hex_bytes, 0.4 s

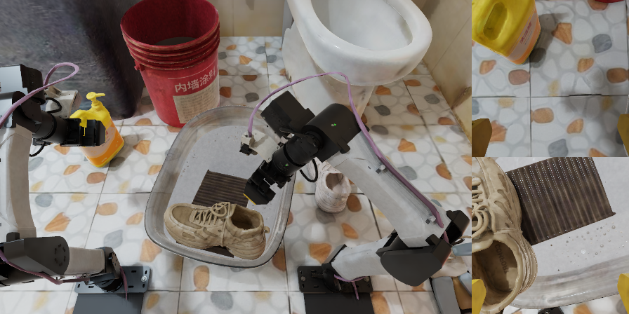R 58 569 322, -42 90 7, 52 18 83, 94. L -395 550 437, -1 87 48, 100 0 1, 94. Camera 856, 0 83 56, 100 1 0

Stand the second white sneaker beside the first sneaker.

89B5FB9199B5749624000800800800800800800000
